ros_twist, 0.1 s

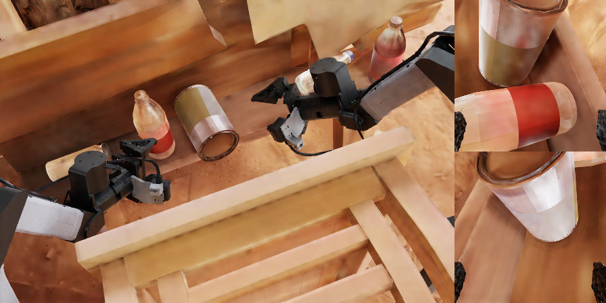R 384 -127 65, 49 77 -41, 32 28 91, 94. L 350 149 61, 61 -69 -39, -34 22 -92, 94. Camera -237 83 872, 56 -10 -82, -29 -95 -8

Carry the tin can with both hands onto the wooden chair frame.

right_twist: {linear: {x: 0.038, y: 0.097, z: -0.105}, angular: {x: -0.21, y: -0.34, z: 0.45}}
right_gripper: {position: 0.094}
left_twist: {linear: {x: 0.061, y: -0.139, z: -0.111}, angular: {x: 0.21, y: -0.26, z: -0.36}}
left_gripper: {position: 0.094}
